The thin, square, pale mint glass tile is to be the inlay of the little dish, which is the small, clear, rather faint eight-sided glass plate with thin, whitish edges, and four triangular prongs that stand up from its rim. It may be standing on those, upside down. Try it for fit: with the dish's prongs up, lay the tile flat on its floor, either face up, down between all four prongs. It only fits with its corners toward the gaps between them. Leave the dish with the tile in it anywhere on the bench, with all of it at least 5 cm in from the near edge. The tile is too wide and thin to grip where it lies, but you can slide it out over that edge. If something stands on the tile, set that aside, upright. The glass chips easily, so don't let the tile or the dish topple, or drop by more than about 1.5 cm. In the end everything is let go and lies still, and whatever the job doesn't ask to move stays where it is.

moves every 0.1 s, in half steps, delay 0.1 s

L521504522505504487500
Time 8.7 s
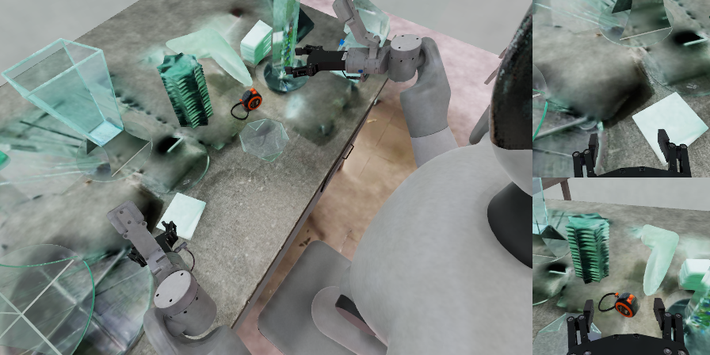C561 R517617404412529537538498592071e609643321 L433650297444559558573503568071e514640202

L543506545509510475500
L530502537509506480500
L529502536509506480492
L541508546509510472492e470498512
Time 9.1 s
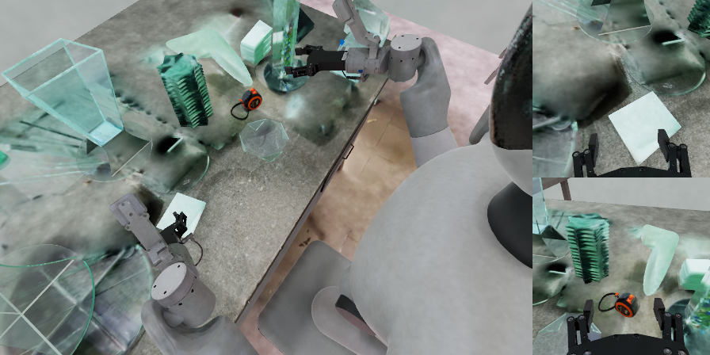C561 R517617404412529537538498592071e609643321 L441652304457564564576487564069e513641206

L528502535506506480494e465492498
L523504530505506485494
L543506545509510475495
L532506533506506480500e476494504
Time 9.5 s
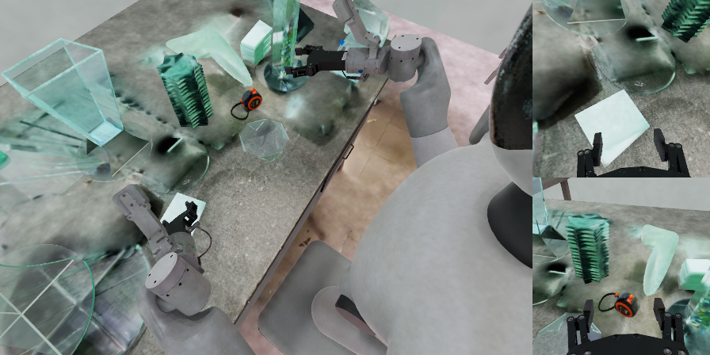C561 R517617404412529537538498592071e609643321 L449652313473566571575469558059e509641209

L529506533505506482495
L540508545509510475495
L532504536507508482500
L530506535506508480495e480496508
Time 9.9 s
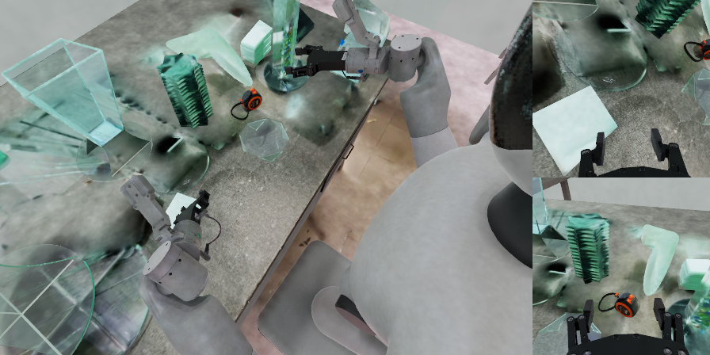C561 R517617404412529537538498592071e609643321 L455653320486565575573456552054e506641213

L546506548509510472495e477496514
L528506532505506482500
L529506533506506483495
L543506548510510473495e480494514
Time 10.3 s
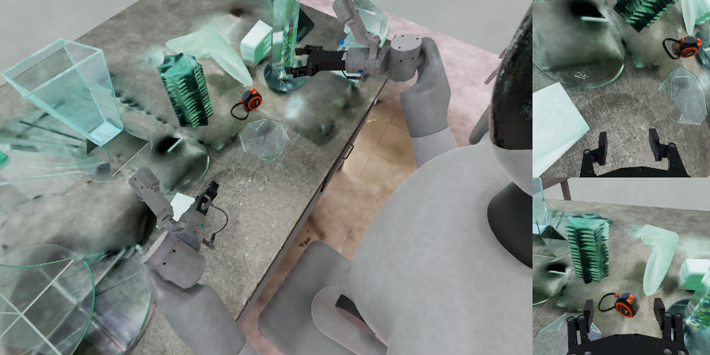C561 R517617404412529537538498592071e609643321 L463654328500562579568442545049e503640215

L535506536508508479500e469490499
L528508532505506482495
L542508543508510473500
L535504536506508480500e473490506
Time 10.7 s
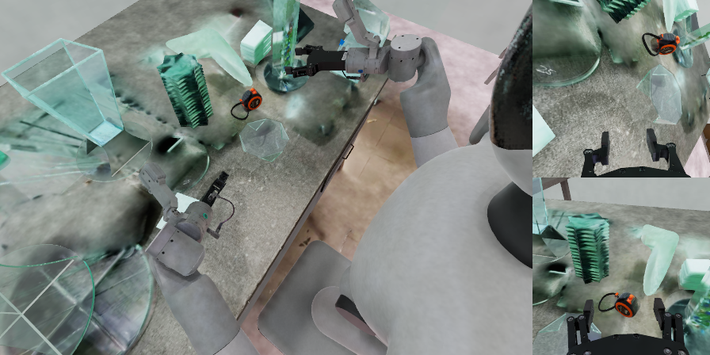C561 R517617404412529537538498592071e609643321 L471655337517555582558427537043e499639217

L532504536507506482495e467486501
L540510542508510476495
L532510533506508480500
L532506536508506479495e478490515
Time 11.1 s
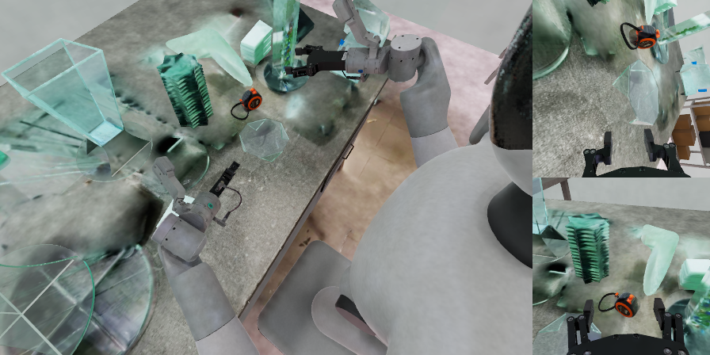C561 R517617404412529537538498592071e609643321 L478656344528547584549418530038e496638221

L540510545508508473500e473488521
L528514529502506482500
L518518524502500482500
L518524527503498477500e494496514
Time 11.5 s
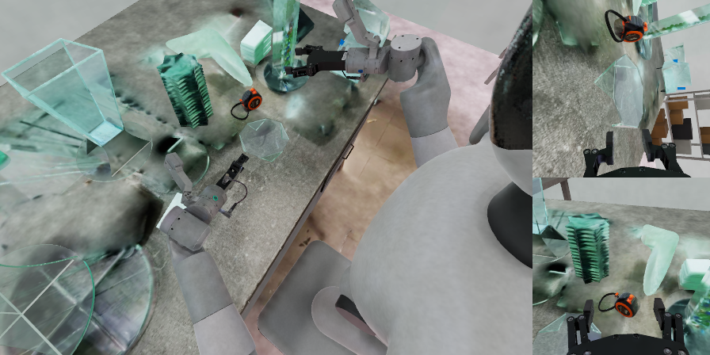C561 R517617404412529537538498592071e609643321 L484658351538538585536410525034e493637225

L519528526500498477500e490494513
L508518511497498489500
L504514510499496490500
L505516511500496489500
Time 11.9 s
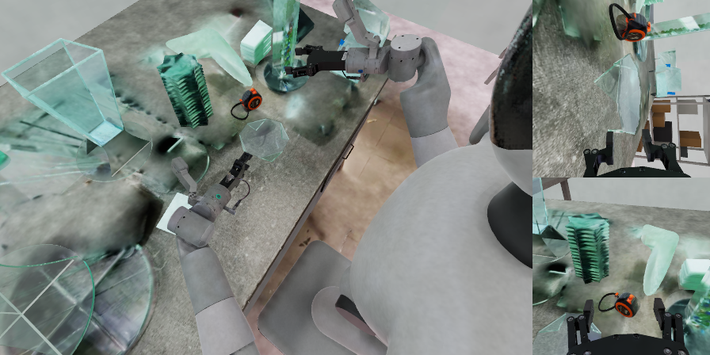C561 R517617404412529537538498592071e609643321 L487662355540533585525406525034e493637227

L505518509500498489500e493496504
L506516506499498490500e490494501
L501516504499498493500
L503514506499498493500
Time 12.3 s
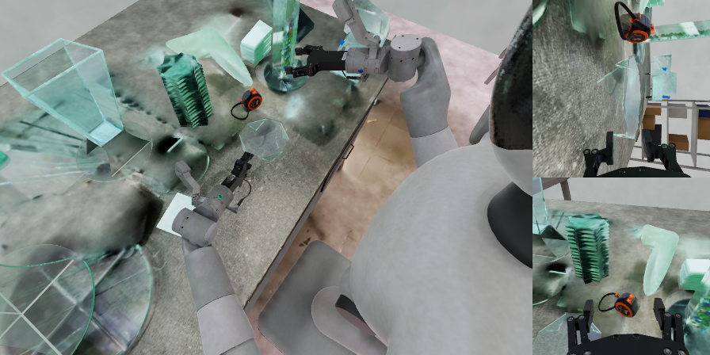C561 R517617404412529537538498592071e609643321 L488665356541530586517405525034e493637228

L504514507497496491500
L504508507499498493500
L503506503e494496500
Le492496497
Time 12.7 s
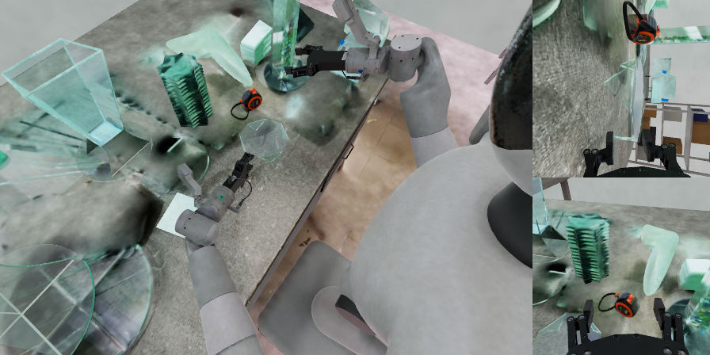C561 R517617404412529537538498592071e609643321 L489667358541529586512404526034e493637229

hold
hold
hold
L505500514500500500494
L511500529500500500494
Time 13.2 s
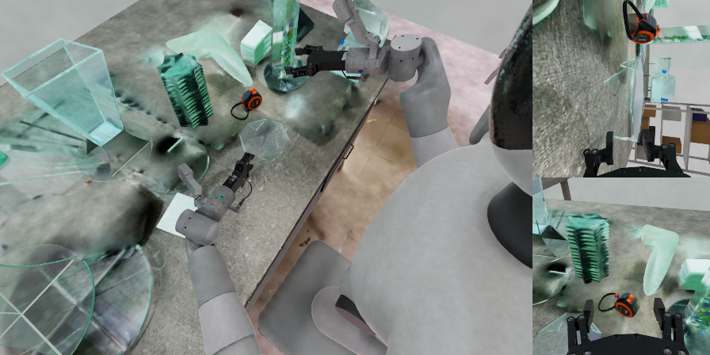C561 R517617404412529537538498592071e609643321 L488667358541529586513404527032e492636230

L516496531
L510498519
L508500514
L510500516
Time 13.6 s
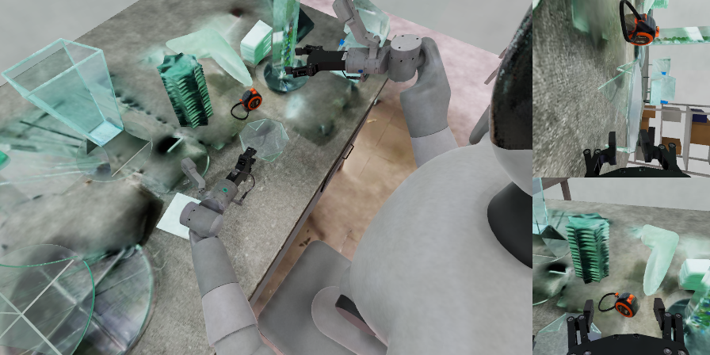C561 R517617404412529537538498592071e609643321 L490667363541529586513404527028e493636234

L511498517
L508500514
L508500514
L508500514
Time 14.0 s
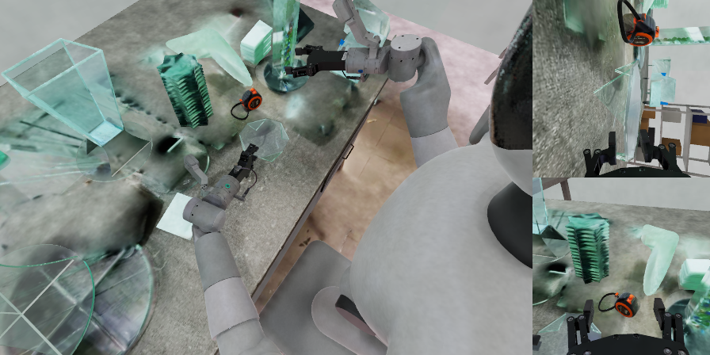C561 R517617404412529537538498592071e609643321 L492667366541529586512404526028e493636236

L507500513
L504500507500500500472
L503500503500500500472e492496500
L501500501500500500483e492496497
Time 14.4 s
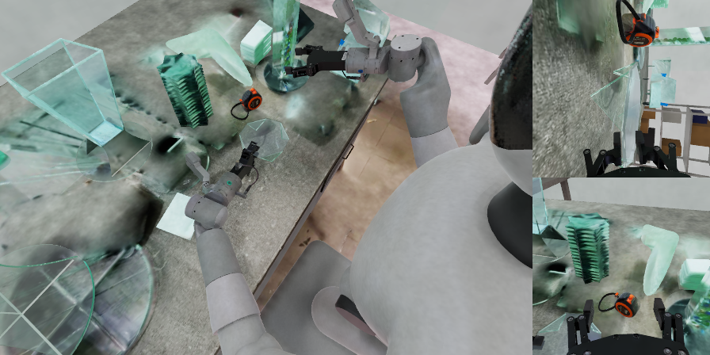C561 R517617404412529537538498592071e609643321 L493666368541528587512404526008e493636237

L499504499499500501493
L499504499499500501493
L500504497499500501493
L500504497
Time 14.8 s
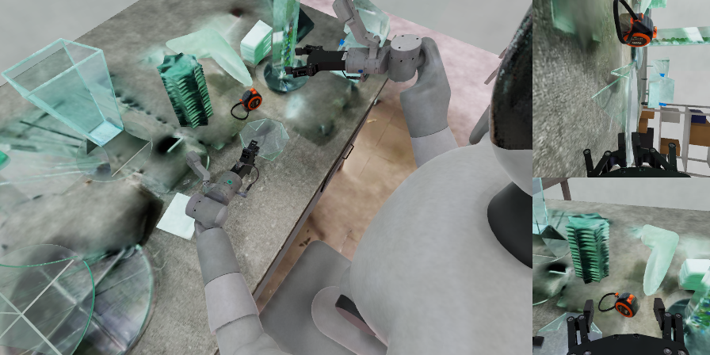C561 R517617404412529537538498592071e609643321 L493666368541529587512404526008e492636237

L500504500
L500504500
L500504500
L501504499
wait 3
L503486506
L505466511
L508446514
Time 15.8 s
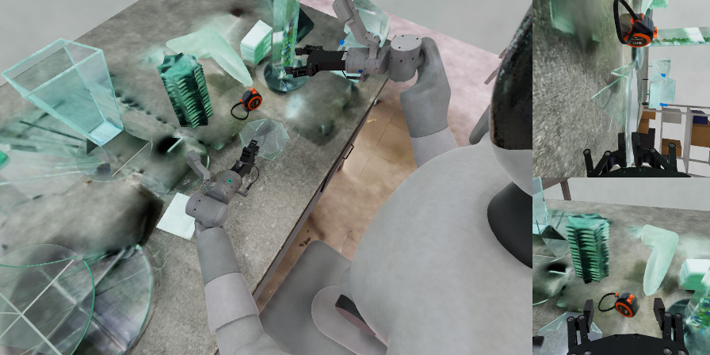C561 R517617404412529537538498592071e609643321 L493665368541531586513405528008e492636237

L508432517
L504422513504500499495
L501416507
L501432507521510527500
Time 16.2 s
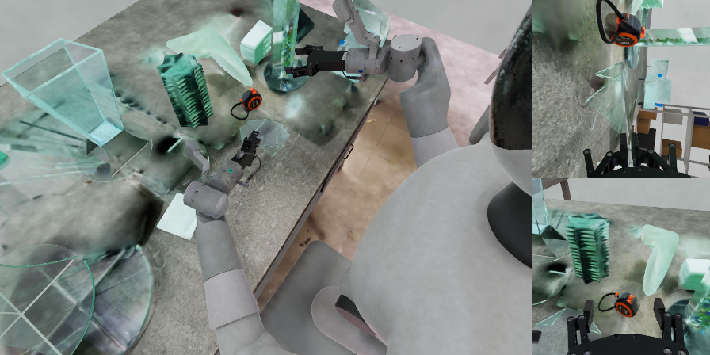C561 R517617404412529537538498592071e609643321 L494654369541532586512405530004e491635238

L500464506534520556500
L504482502539530576497
L506482503545534587497
L506480503548534593497
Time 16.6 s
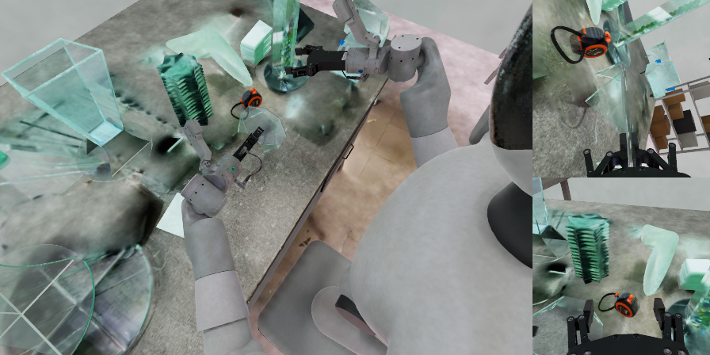C561 R517617404412529537538498592071e609643321 L493651370539530587564423498004e484630236

L508484500546536594497
L508484500545536593497
L507484502545536593497
L510484502545536593497e476474504
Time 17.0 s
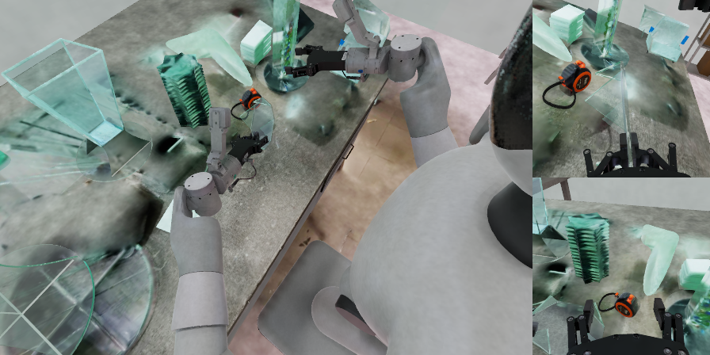C561 R517617404412529537538498592071e609643321 L493651370539531587592489462004e475623234

L507486502546536592497e482478504
L506486503546534592497
L503490503545534593497
L506488503545534593497
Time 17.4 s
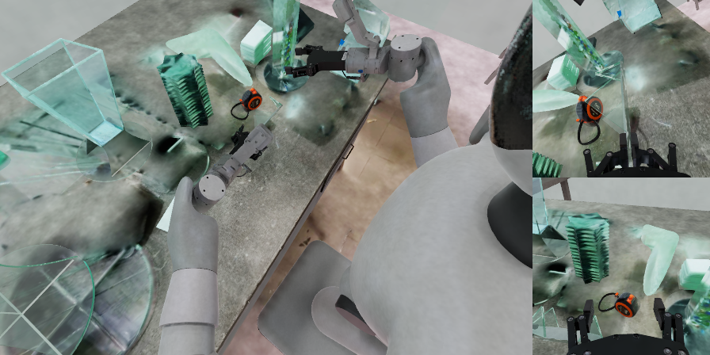C561 R517617404412529537538498592071e609643321 L494650370540530586560562450004e470617235

L503488503546534592497
L504488502543534589497
L503488503542530587497
L503486503524518549497e494492503
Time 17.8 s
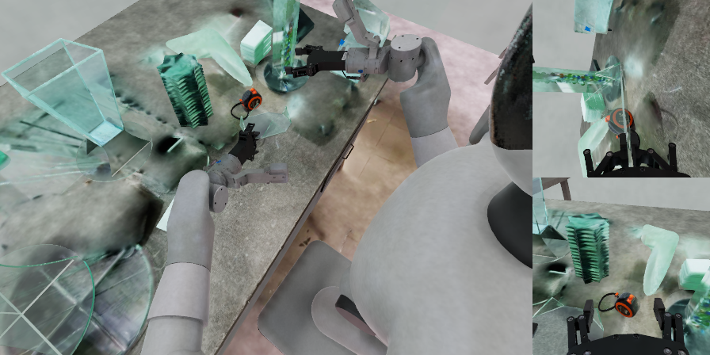C561 R517617404412529537538498592071e609643321 L493651370540530586492595470004e467613236

L506486503507506510497
L503486506
L506488506
L504486507
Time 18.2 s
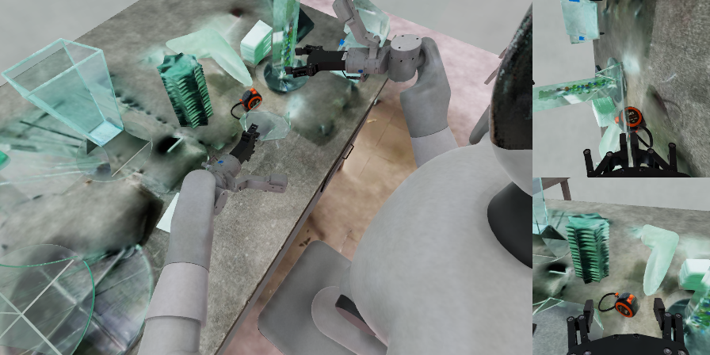C561 R517617404412529537538498592071e609643321 L493651369541531586487595472004e466612236

L504486507
L504490504
L503492503
L501494501
